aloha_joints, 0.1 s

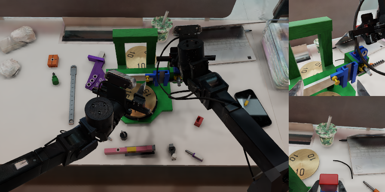R joints 29 110 98 -15 20 9, 526 -75 262, 88 12 -45, 14 -99 1, 19. L joints -41 80 51 21 -22 -3, 376 60 274, 93 -33 -18, -33 -94 3, 55. Camera 17 -5 862, 48 4 -88, 11 -99 1
[-0.710, 1.398, 0.888, 0.360, -0.376, -0.060, 0.62, 0.514, 1.927, 1.712, -0.264, 0.352, 0.159, 0.21]

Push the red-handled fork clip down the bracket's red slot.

[-0.710, 1.398, 0.888, 0.360, -0.376, -0.060, 0.61, 0.513, 1.922, 1.688, -0.236, 0.350, 0.162, 0.04]
